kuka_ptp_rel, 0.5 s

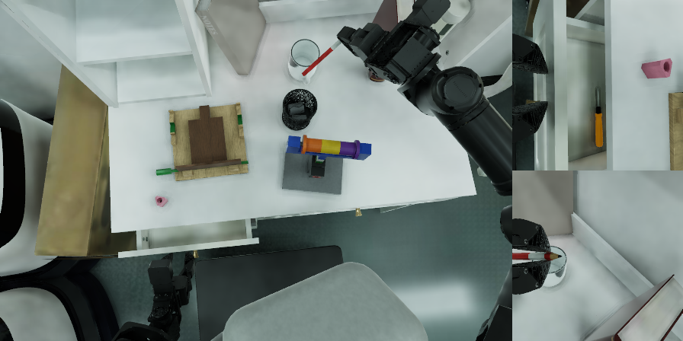R joints -55 -46 50 -92 -134 8 -59, 645 -209 233, 62 16 -77, -49 -68 -54, 10. L joints 54 25 -3 -128 28 28 19, 198 257 -51, 61 -1 -79, -2 -100 0, 36. Camera 201 41 1003, 20 -2 -98, -10 -99 0

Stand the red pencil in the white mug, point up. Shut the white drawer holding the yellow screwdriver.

R: PTP_REL {A1 -7.15, A2 1.47, A3 6.17, A4 5.74, A5 11.32, A6 15.76, A7 9.39}
R: GRIP(0.0)
L: PTP_REL {A1 -4.85, A2 -1.75, A3 0.23, A4 1.08, A5 0.30, A6 2.97, A7 -0.25}
